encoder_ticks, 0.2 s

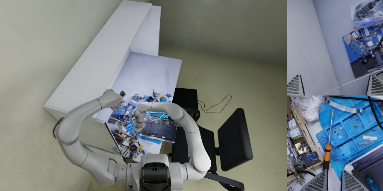R joints 49 4 -123 -71 156 -53 -32, 393 110 62, -7 9 -99, 66 -74 -12, 23. L joints -113 38 149 -120 -134 59 30, 521 285 392, 51 26 -82, -53 -66 -53, 119. Camera -142 31 1435, 57 1 -82, -2 -100 -3
2608,2095,648,1236,3826,1448,1686,23,759,2478,3744,687,528,2722,2393,119

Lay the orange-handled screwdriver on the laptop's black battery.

2600,2102,644,1244,3870,1477,1660,25,759,2478,3744,687,528,2722,2393,119
